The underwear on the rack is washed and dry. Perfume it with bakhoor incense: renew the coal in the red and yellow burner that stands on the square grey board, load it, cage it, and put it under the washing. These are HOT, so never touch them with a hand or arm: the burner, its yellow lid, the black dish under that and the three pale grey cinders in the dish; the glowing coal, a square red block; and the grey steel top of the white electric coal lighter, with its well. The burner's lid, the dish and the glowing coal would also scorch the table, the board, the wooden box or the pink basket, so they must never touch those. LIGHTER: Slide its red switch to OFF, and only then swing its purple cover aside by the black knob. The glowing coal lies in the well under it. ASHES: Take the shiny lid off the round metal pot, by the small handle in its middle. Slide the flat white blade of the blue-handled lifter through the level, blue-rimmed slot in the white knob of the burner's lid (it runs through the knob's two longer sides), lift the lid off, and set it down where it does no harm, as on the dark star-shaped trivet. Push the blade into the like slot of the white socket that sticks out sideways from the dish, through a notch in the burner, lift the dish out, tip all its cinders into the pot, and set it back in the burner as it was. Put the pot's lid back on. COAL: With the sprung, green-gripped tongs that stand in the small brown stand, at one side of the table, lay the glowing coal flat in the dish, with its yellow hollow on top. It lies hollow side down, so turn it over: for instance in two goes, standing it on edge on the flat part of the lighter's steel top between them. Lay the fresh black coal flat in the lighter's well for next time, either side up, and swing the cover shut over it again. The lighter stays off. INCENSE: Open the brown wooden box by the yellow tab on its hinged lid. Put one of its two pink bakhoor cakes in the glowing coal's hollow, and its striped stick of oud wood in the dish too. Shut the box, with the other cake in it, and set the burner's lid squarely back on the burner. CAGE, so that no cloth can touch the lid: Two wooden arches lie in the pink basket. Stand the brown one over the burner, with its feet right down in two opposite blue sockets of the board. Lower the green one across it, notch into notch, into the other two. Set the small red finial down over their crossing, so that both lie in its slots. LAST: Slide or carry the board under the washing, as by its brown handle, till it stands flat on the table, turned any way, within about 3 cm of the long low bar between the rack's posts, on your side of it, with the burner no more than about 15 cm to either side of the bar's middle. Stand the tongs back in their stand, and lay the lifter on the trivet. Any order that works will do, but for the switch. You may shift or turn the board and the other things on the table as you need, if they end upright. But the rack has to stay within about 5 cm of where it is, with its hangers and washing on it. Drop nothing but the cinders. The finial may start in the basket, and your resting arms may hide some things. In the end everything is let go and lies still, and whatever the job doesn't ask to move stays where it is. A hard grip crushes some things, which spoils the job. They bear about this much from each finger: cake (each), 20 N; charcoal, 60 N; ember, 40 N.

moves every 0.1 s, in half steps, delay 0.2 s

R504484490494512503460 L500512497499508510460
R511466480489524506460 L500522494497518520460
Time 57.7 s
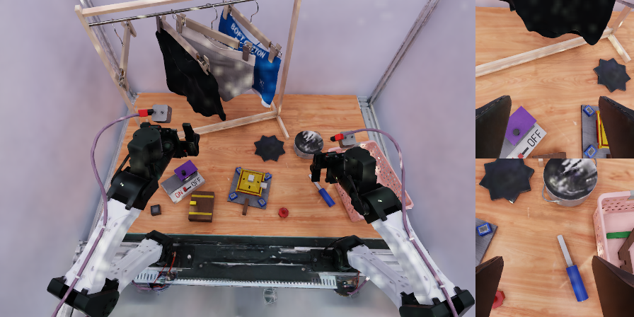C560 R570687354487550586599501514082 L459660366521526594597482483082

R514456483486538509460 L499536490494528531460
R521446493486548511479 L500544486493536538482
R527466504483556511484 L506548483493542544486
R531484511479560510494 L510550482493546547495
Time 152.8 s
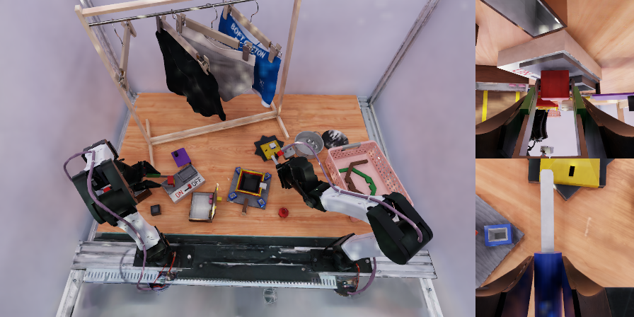C560 R542728369470555578590489542026 L424725357543590507483500599045

R501462530517512506490
R501468524514510503490
R500476517508506503490
R497484511506502503490
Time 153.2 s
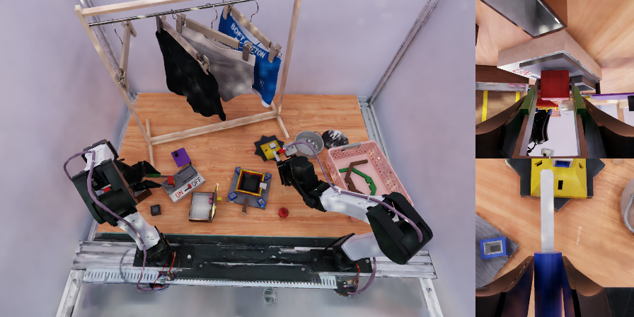C560 R543725372474550583592488537026 L424725357543590507483500599045

R496488507
R497496503
hold
hold
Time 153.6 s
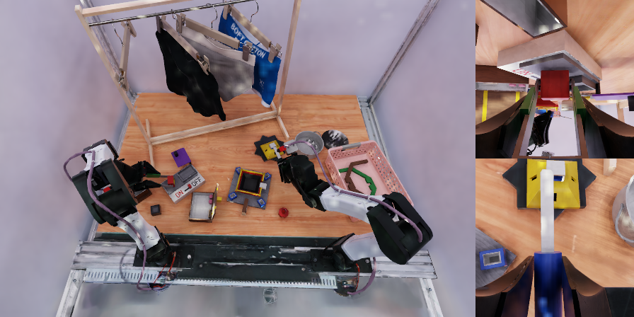C560 R543723373474547584593488535026 L424725357543590507483500599045

hold
R500504497
R499504499
R497504497
R497502497
R497502497
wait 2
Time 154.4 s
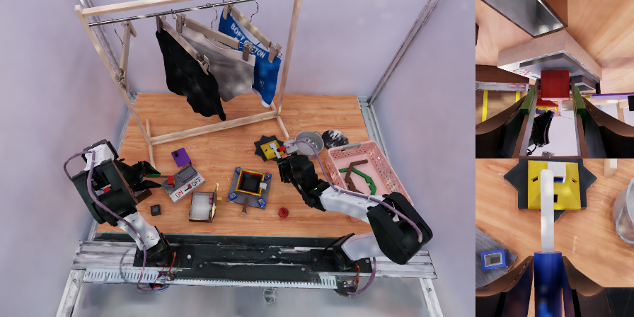C560 R542723373473547584593489536026 L424724357543590507483501599045

hold
hold
R510524496484500493490 L500500500501500501504
R517540494472500486490
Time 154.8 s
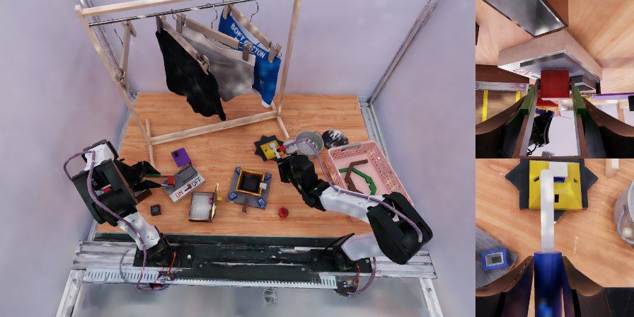C560 R542723373473548584592489536026 L424724357543590507483501599045

R517544491472500486490
R525548494467500485490
R527550493469502486490
R524540496473502487490
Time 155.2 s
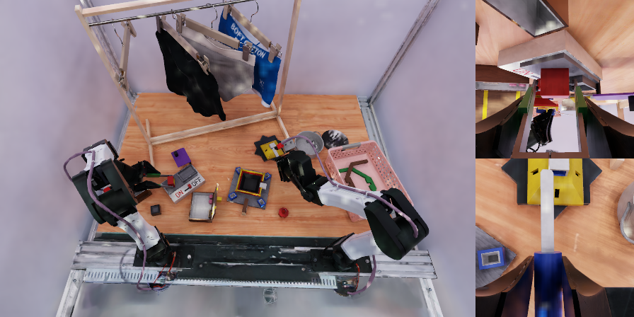C560 R543727374475558578592488538026 L424724357543590507483501599049

R516528501480502492490
R511518503487500493490
R509514508490500496490
R508512506493500496490
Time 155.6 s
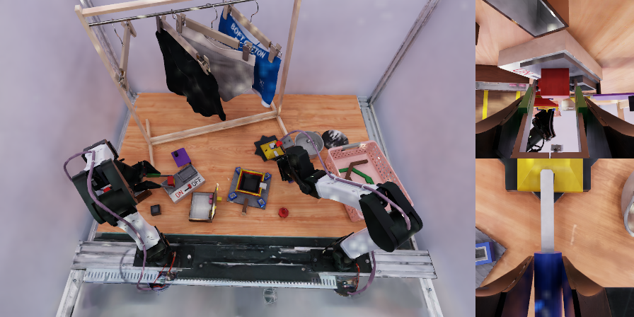C560 R544730375478565573592489538026 L424725357543590506483501599049

R507510507
R504508507
R503506511
R506506508
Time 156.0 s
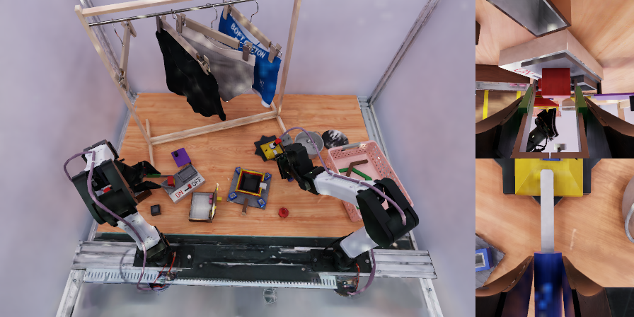C560 R544730377478566572592489538025 L424724357543590507483500599049

R507506504
R510508499
R511508497
R511508497
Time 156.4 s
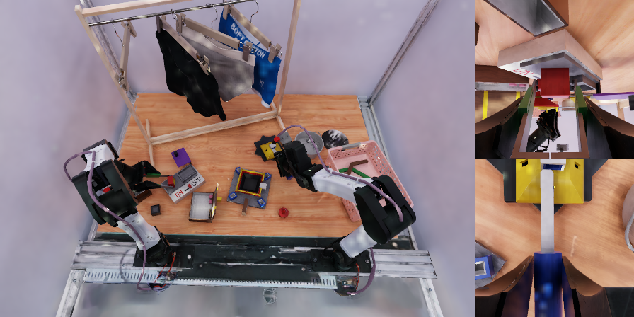C560 R543730378478566572592489538025 L424724357543590507483500599049

R511508497
R508508497
R506506497
R503504497
hold
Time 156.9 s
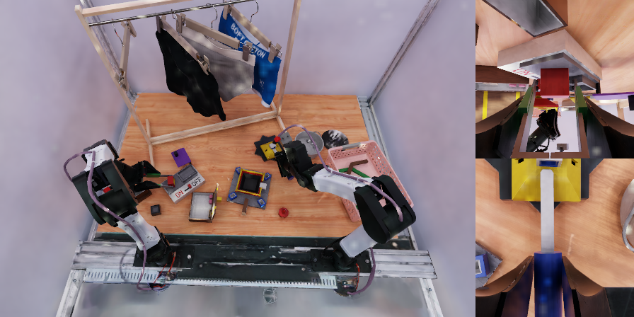C560 R544731378479567571592488538025 L424724357543590507483500599049

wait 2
R500500503 L500496500
R499500507501502501490 L500490500
R499500510 L500486500
R496498513 L500480500
R494494517 L500476500
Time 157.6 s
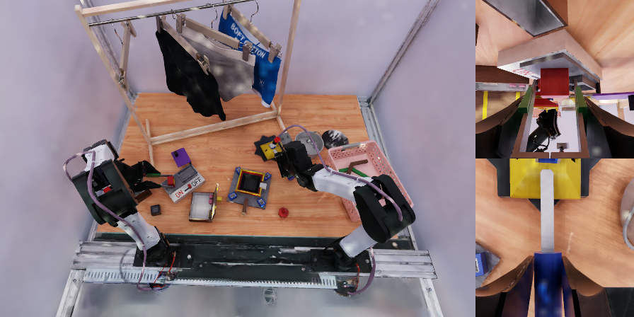C560 R545732378479568570592488538025 L424724357542590507483500599049

R493492518 L500472500
R490492521 L499464501
R489494523 L497458503
R490494518 L497448503
